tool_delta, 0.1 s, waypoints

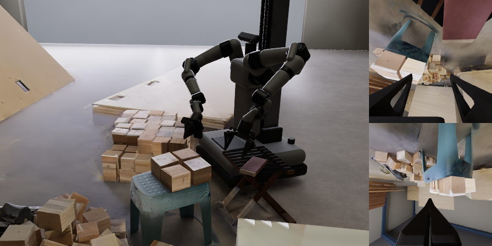R 3 673 1654, -45 52 -72, 84 -1 -54, 0. L 209 649 1429, -39 88 -28, 77 14 -62, 82. Camera 1050, 0 34 94, 100 0 0

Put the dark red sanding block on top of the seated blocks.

R509468448509505503500 L541521453489495498508
